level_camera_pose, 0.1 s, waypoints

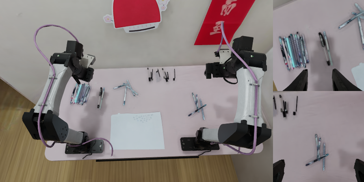R 373 634 445, 0 90 44, 100 0 1, 90. L -259 690 468, 6 94 35, 95 5 -31, 31. Camera 934, -1 88 48, 100 1 0
R593658361500590544600500501090 L435672367506594535595505469031

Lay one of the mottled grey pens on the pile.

L439675370506594534593507463030
